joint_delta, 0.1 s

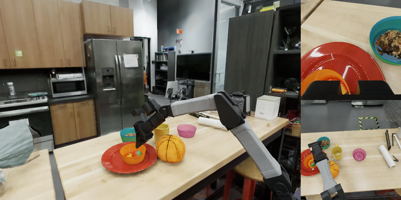R joints 22 128 111 -26 -13 5, 520 256 44, 57 47 -67, 45 -87 -22, 3. Camera -127 638 458, 79 -57 -23, -59 -81 -2

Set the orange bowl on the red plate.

R500503493523486491497
